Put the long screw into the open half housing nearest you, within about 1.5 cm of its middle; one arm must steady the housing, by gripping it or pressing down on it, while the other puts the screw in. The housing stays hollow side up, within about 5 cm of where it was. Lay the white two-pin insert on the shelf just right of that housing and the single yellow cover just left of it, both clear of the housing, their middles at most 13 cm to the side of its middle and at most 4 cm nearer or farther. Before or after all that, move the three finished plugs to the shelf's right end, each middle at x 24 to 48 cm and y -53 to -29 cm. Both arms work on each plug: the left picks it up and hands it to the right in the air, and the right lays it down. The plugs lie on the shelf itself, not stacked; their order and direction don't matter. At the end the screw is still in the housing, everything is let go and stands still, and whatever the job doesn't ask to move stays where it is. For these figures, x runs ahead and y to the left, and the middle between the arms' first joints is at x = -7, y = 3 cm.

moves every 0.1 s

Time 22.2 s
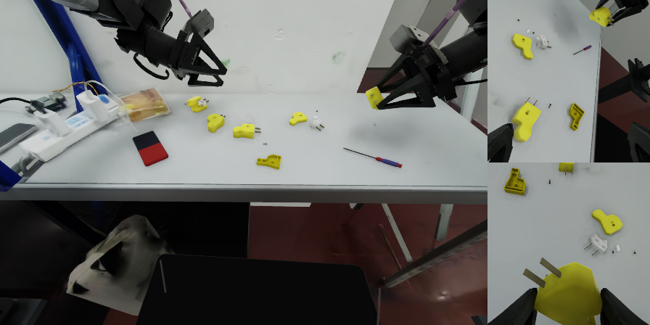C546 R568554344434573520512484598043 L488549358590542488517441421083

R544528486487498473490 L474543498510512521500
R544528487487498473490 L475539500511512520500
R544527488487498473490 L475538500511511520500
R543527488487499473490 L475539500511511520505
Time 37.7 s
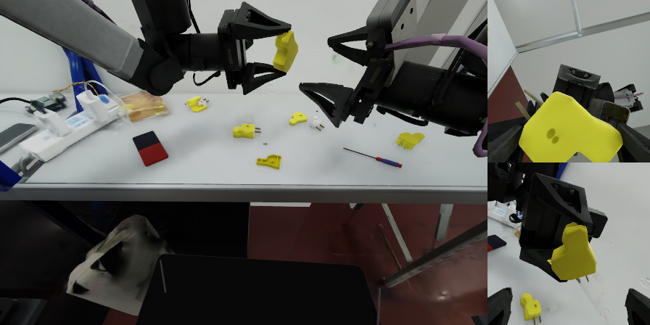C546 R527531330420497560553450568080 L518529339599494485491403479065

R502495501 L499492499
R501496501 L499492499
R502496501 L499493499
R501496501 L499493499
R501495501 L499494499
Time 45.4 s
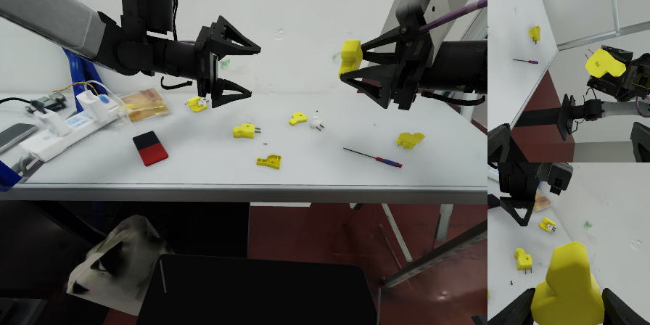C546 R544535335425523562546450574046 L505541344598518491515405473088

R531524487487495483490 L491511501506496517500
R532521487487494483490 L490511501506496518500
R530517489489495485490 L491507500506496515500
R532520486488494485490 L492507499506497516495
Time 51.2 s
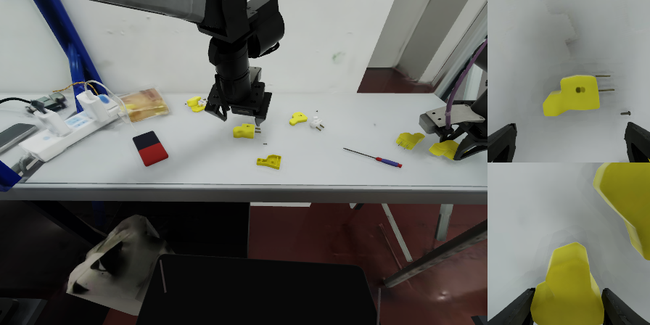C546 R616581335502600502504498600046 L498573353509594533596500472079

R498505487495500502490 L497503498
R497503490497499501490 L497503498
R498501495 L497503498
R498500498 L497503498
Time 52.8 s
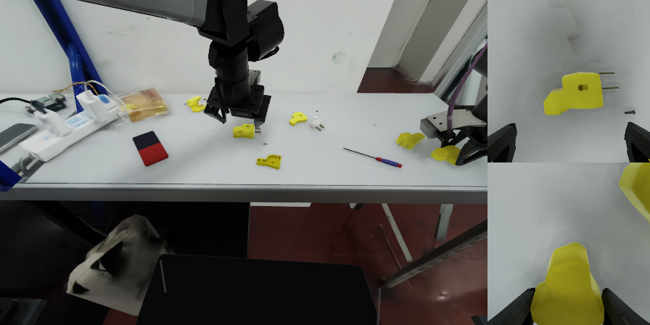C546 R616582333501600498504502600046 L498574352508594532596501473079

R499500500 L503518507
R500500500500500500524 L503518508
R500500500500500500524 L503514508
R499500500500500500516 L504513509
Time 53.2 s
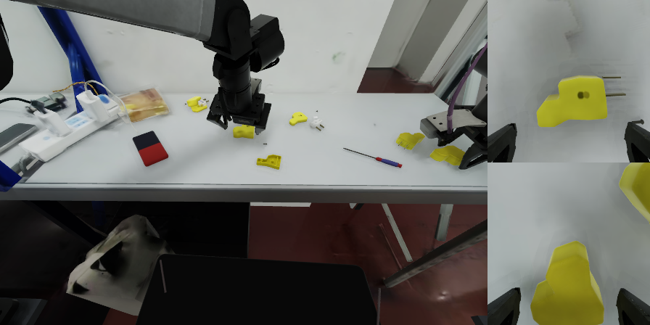C546 R616582333501600498504502600068 L498579353507595531596502473079

L504512508
L504512508
L504512509
L503511509
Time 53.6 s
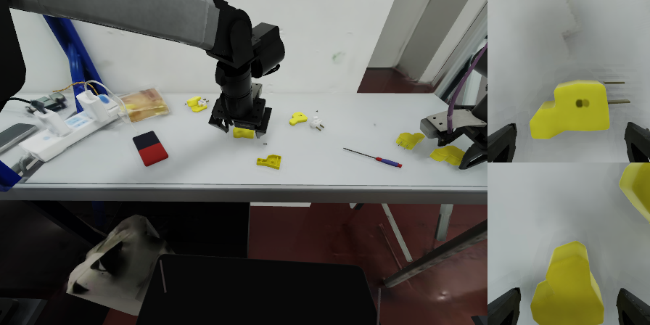C546 R616582333501600498504502600068 L499582353507595531596502473079

L503508509
L503504508
L502502508
L502502508
L502502508
L502502508
L502502507
L502502507
L502502507
L502502507
L501502507
L502502507
L502502507
L502502509
L502503511
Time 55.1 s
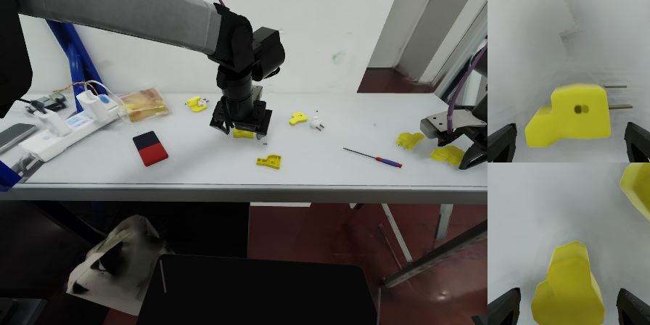C546 R616582333501600498504502600068 L499584354507595531596502473079

L502502509
L501500506
L501499506
L501499506
L501499506
L501499506
L501499506
L501499506
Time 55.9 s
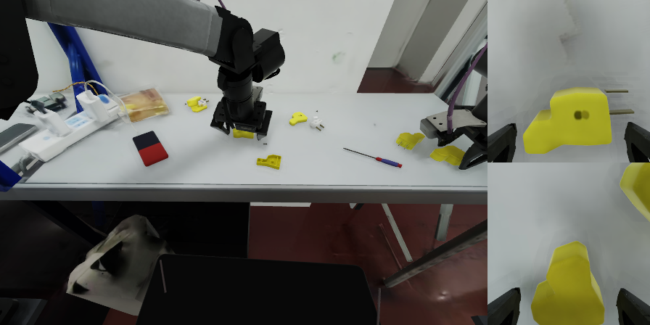C546 R616582333501600498504502600068 L499585354507595531596502473079

L501499505
L501499503
L502499502
L502499502
L502499501
L502499501
L502499501
L502499501
L502499501
L502499501
L502499501
L502499501
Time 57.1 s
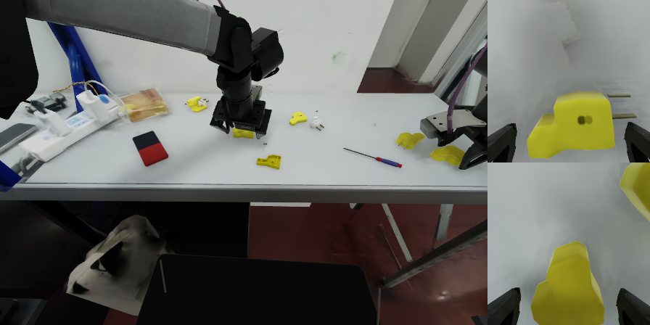C546 R616582333501600498504502600068 L499584355508594532596501472079

hold
hold
hold
hold
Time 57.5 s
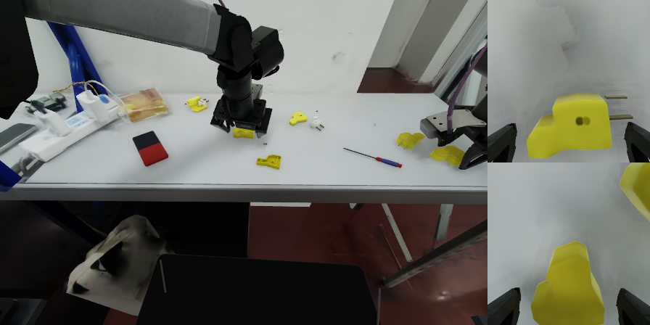C546 R616582333501600498504502600068 L499584355508594532596501472079

L500502500499501500465
L500502500499501500465
L500502499499501500482
L499502499499500500491
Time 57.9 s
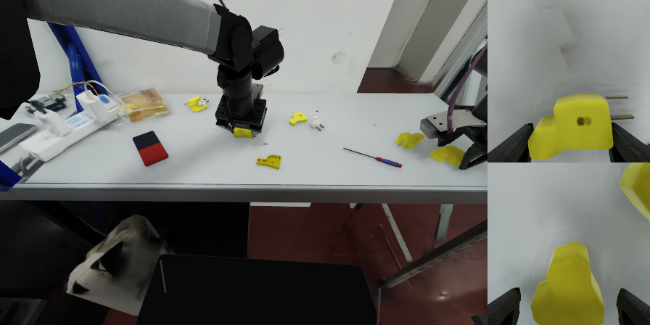C546 R616582333501600498504502600068 L499584356509594532596501472053

L499502499499500500491
L499502499499500500491
R500482500 L498484496
R500464500 L498466494
R488447502502501504500 L501445488499501496490
R476435505505501509500 L504429483498501491490
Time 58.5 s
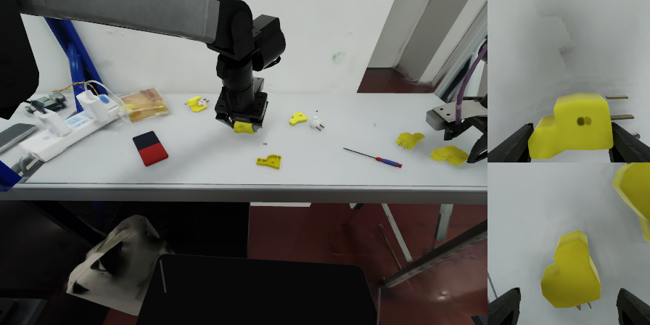C546 R615575333500600498504502600068 L500579355509595531596500471053

R464443502506502516500 L504436481497502484490
R455458498504502522500 L507442484497503478490
R464475496502502518500 L506460487498502481490
R462478499503502520500 L507471492498502480490
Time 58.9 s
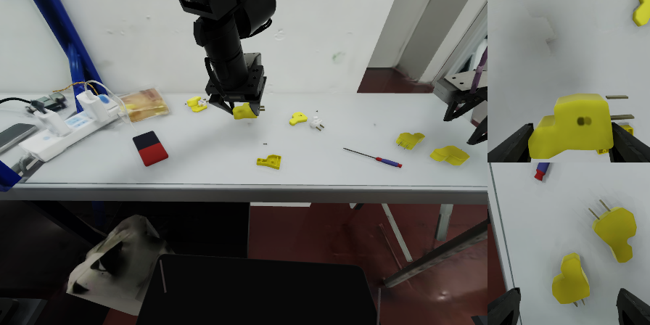C546 R606564332484599501505500600068 L501565351524593528594485469053

R458475503506502522500 L510478494498502477490
R465476504506502518500 L509480494498502481490
R461475503506502520500 L513470495499502477490
R457476502506502522500 L517462497501502473490
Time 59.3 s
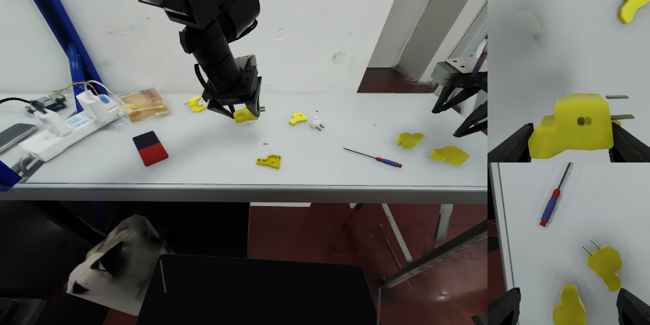C546 R597559333468594505507497600068 L501566349538590523590470469053

R464480501505502519500 L513465495501502478490
R460478503506502521500 L513464495500502476490
R457476506508502523500 L516463495500503474490
R464479506507502519500 L512469493500502478490
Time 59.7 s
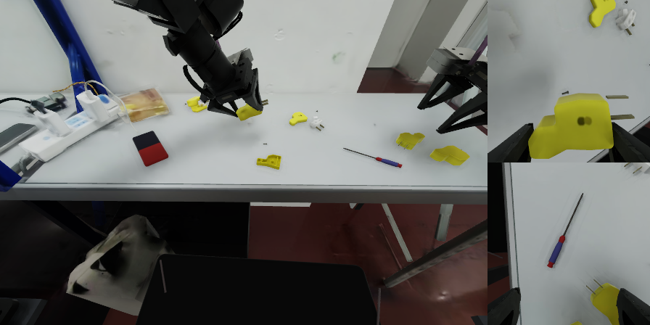C546 R586556332452587508509496600068 L503563348553582520583454469053

R461477507508502521500 L513466494500502476490
R458475509509503523500 L515463494500503473490
R464478508508502520500 L512465494500503477490
R461475509509502521500 L513462495500503475490
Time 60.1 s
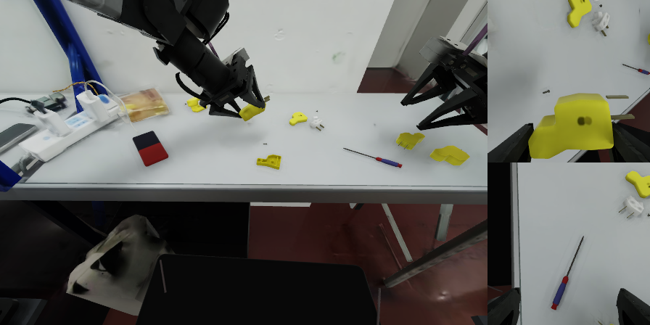C546 R576554332438577512512495599068 L505561346567572517574439470053

R458472511509503524500 L515459494501503473490
R465475509508502520500 L512463492501503477490
R462472510509502522500 L513461492501504475490
R459470512510502524500 L514458493501504473490
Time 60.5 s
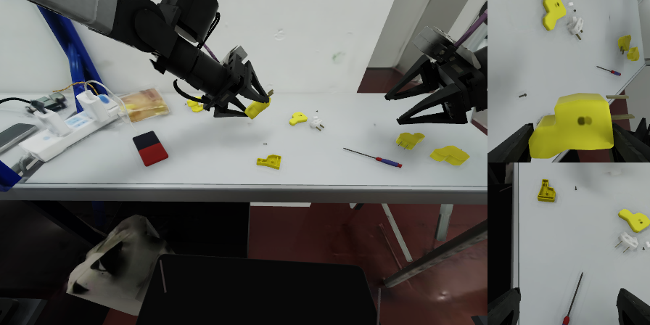C546 R566551332426565516516494599068 L508558345579560515562426472053

R465474509509502520500 L511460493501504477490
R462470511510501522500 L511458493501504475490
R460467514511502525500 L512456492502504472490
R466470512510501521500 L509461491502504476490
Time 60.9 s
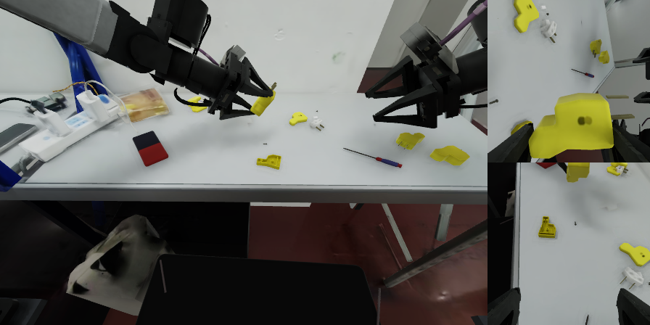C546 R557550332417553519519494598068 L510555344587547513549417473053

R463467512511501523500 L509459491502505475490
R460462515513502525500 L511456491502505473490
R467466512512501521500 L508462492502504477490
R466463513513501521500 L508468491501505478490
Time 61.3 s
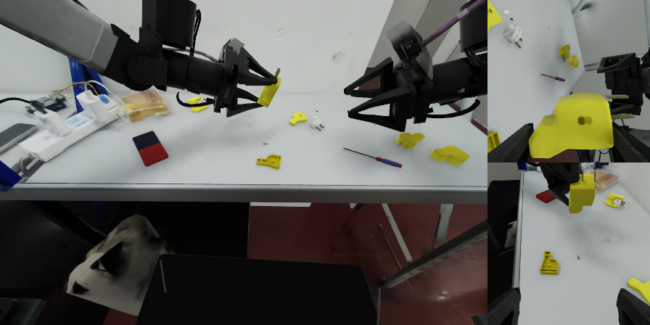C546 R545547332409535523523494597068 L513548343596527512529408473053

R469465516513501521500 L508474491500505479490
R469472513511501520500 L507480490499505480490
R477476509509501516500 L504487490499504485490
R482473510510502514500 L504486490500504486490
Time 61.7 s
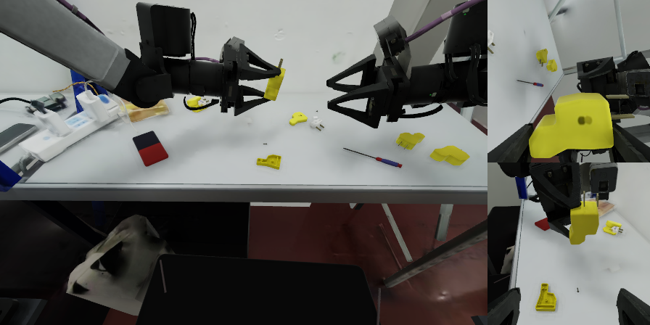C546 R537544334405520525524495597068 L515545343599513510515404475053

R485473511510503513500 L504484490501504487490
R484479510509502512500 L504486490501504488490
R486483508508502511500 L503489490500504489490
R489484507507503510500 L502490490500503491490
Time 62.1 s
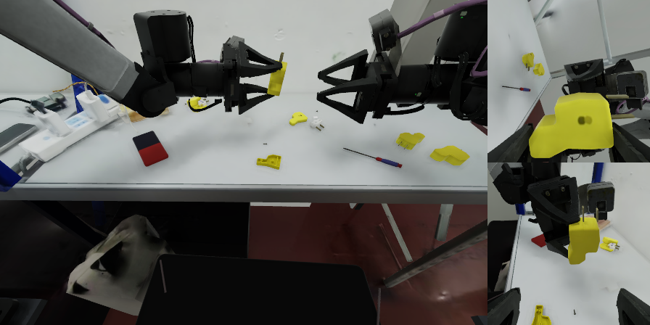C546 R533542336404511526525494597068 L516543344599504510506403475053

R490483506507503509500 L502490490501503491490
R490483506507502509500 L503490489501503492490
R490484506507502508500 L503491489501504492490
R492485506507502507500 L503493489501504493490
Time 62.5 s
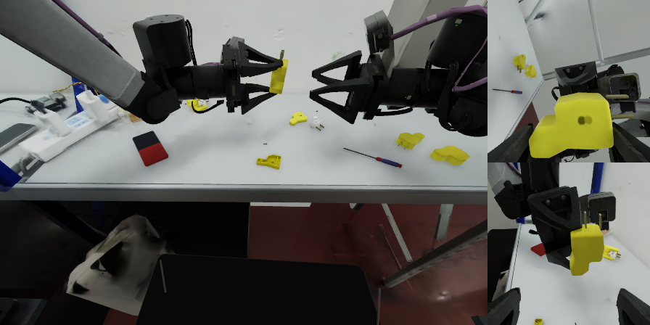C546 R530541336404506526526494596068 L516542344600498509500403476053

R495484505507502506500 L502493490501503495490
R497484506507502505500 L501491490501503496490
R498486505506502504500 L501490490502503496490
R498488505506502504500 L501491490502503497490
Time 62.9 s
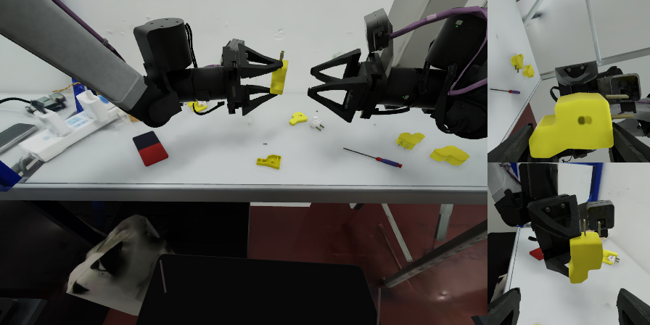C546 R529540336404503527527493596068 L516542344600497509499403477053

R498489504505501503500 L501492490502503497490
R498489504505501503500 L501492490502503497490
R498489504505501503500 L501492490502503497490
R498489504505501503500 L501493490502503497490
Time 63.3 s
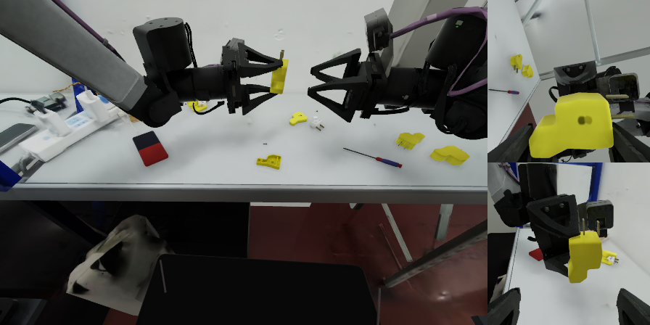C546 R529540337404503527527493596068 L516542344600496509498403476053

R498489504505501503500 L501493490502503497490
R498489504505501503500 L501493490502503498490
R498489504505501503500 L501494491502503498490
R498490504505501503500 L501494491501502498490
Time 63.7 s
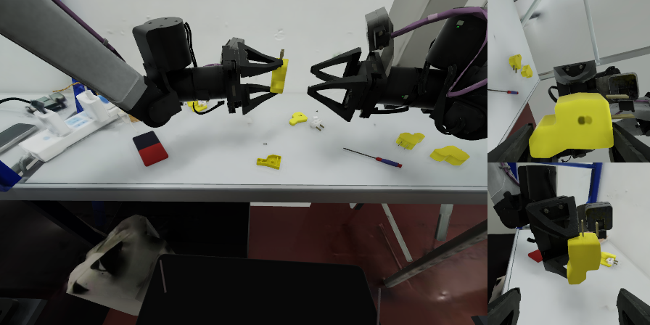C546 R529540337404502527527493596068 L516541343600496509498403476053

R498491503504501502500 L501494491501502498490
R499493503503501501500 L501494491502502498490
R500495502 L501494491502502498490
R500495502 L501494491501502498490
R500495502 L501494491501502498490
R500495502 L501494491502502498490
R500495502 L501494491502502498490
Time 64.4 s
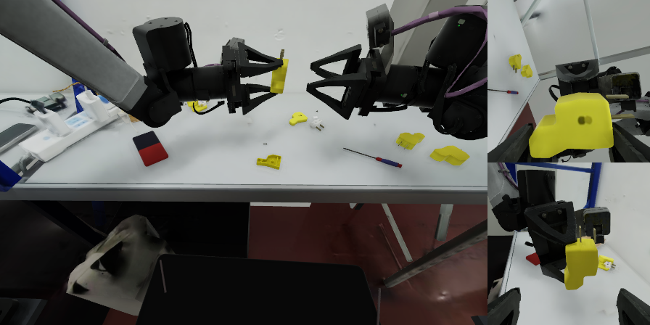C546 R529539337404500528528491596068 L516541343600496509498403476053

R500496501 L501494491501502498490
R500497501 L501494491501502498490
R500498500 L501494491502502498490
R500498500 L501494491502502498490
R500498500 L501494491502502498490
R500498500 L501494491502502498490
R500498500 L501494491502502498490
R500498500 L501494492501502498490
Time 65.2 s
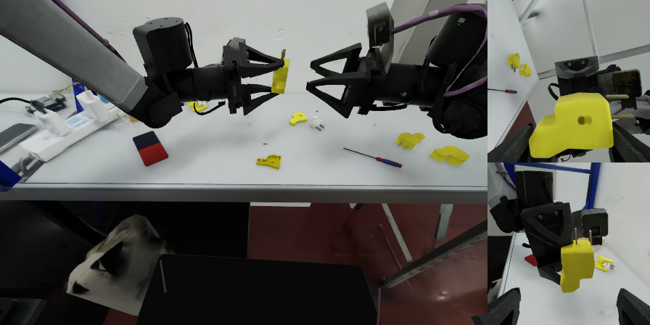C546 R529538338404500528528491595068 L517541342600495508497403476053

R500498500 L500495494
R500498499 L499495497
L498496498
L498497498
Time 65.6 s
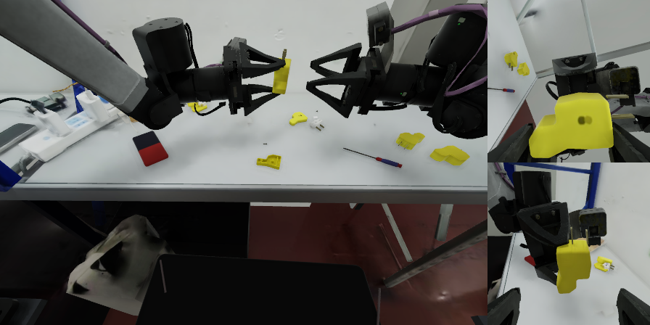C546 R529538338404500528528491595068 L517541342600494507496403475053

L499497498
L499496499
L499497499
L499497499
L499497499
L499497499
L499497499
L499497499
L499497499
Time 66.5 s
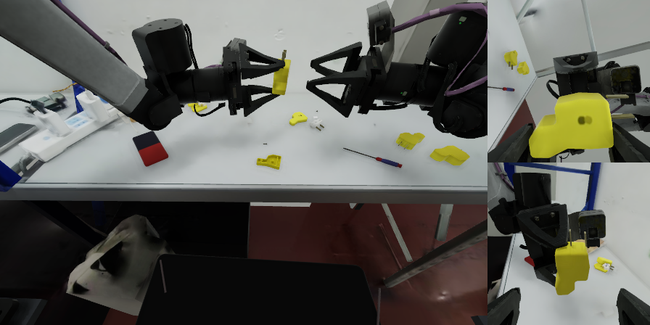C546 R529538338404500528528490595068 L517541341600494507496403476053

L499496500
L499496500
L500496500
R492503504499500501500 L500497500
R484505507498499503500 L500498501
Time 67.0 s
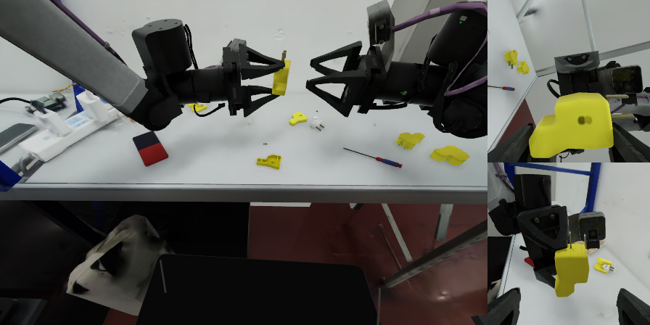C546 R527537337404499528528489595068 L517541341600494506496403476053

R485505508498499503500
R485508510497500502500
R486509510497501500500
R485507510497501500500
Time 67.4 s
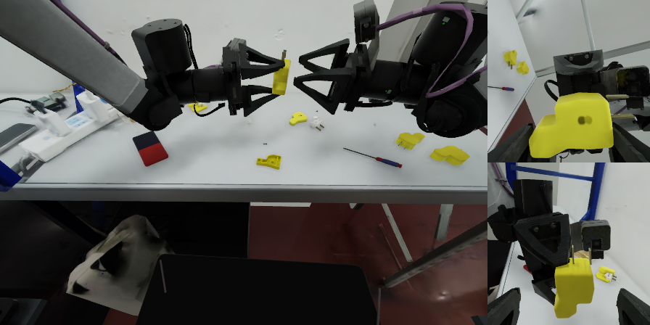C546 R522536339404496527527488596068 L517541341600494506496403476053

R489509509496501500500
R491513509495501499500
R492515509494501499500
R490514509494501499500
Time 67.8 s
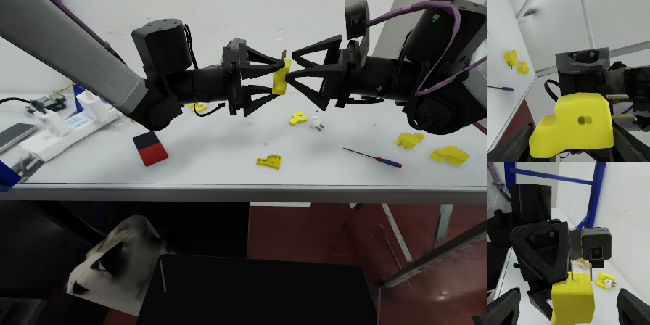C546 R520535340404495527527487595068 L517541341600494506496403476053

R490514508494501498500
R490515509494501498500
R491516509494501498500
R494517508494501498500
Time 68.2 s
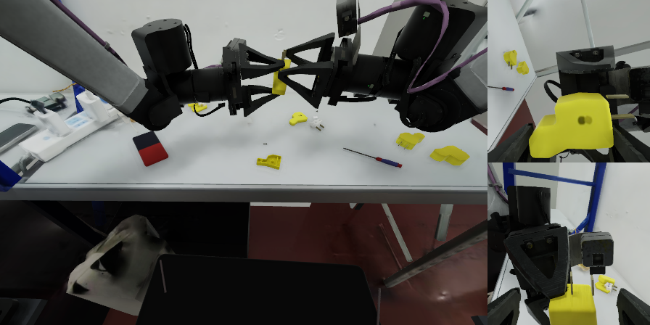C546 R517535341404495527527487595068 L517541341600494506496403476053

R496517507494501498500
R498516506494501498500
R498516506495500498500
R498516505495500498500
R498515505495500498500
R498515505495500498500
R498515505495500498500
R498515505495500498500
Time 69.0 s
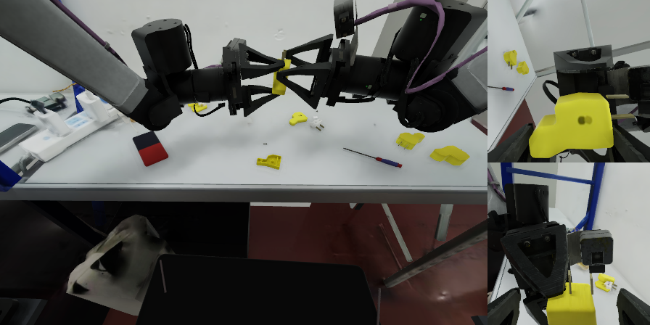C546 R517535341404496528528488595068 L517541341600494506496403476053

R498515505495500498500
R499513504495500499500
R499510503496500499500
R499509503497500499500
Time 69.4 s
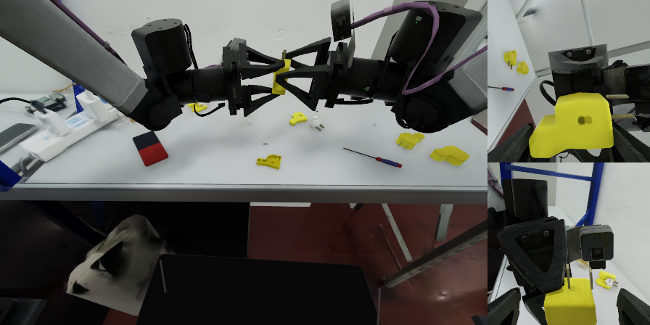C546 R516536341404496528528489595068 L517541341600494506496403475053

R499509503497500499500
R499509503497500499500
R499509503497500499500
R499509503497500499500
R499508502497500499500
R500506501
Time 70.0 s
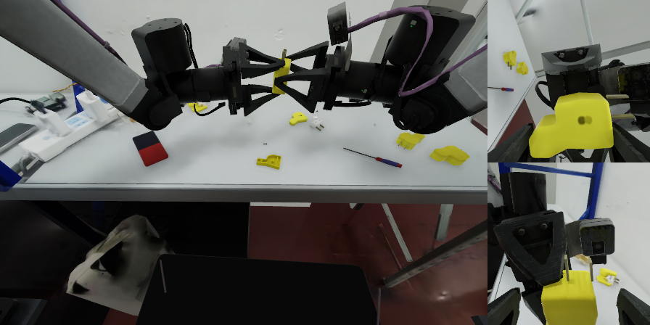C546 R516538342404498528528490596068 L517541341600494506496403475053

R500503501
hold
hold
R500501500499500500460
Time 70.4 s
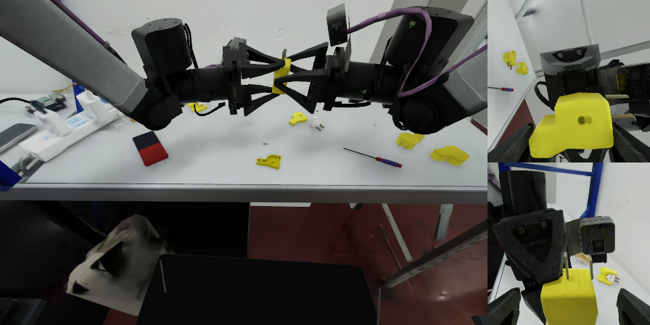C546 R516539342404498528528490596059 L517541341600494506496403475053

R500501500499500500460
R500501500499500500474
R500501500499500500491
R500501499499499500491
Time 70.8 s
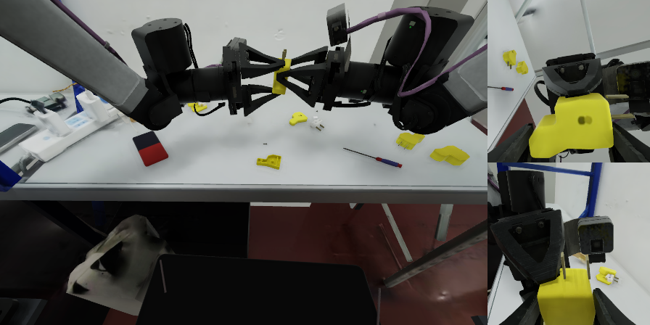C546 R516539342404498528528491595033 L517541341600494506496403475053

R500501499499499500491
L500501500500500500524
L500500500500500500524
L500501500500500500516
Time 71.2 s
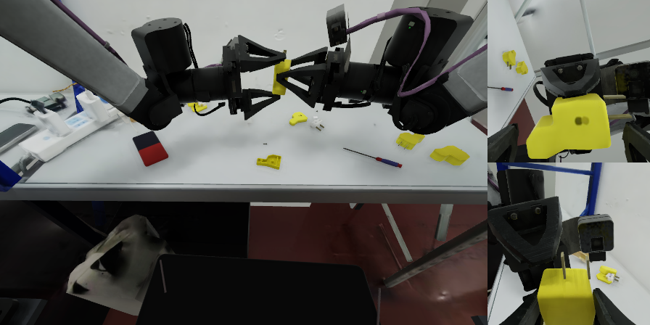C546 R516539342404498528528491596033 L517540341600494506495403475076

hold
hold
hold
R512499497 L488503499
R523500493 L476504499
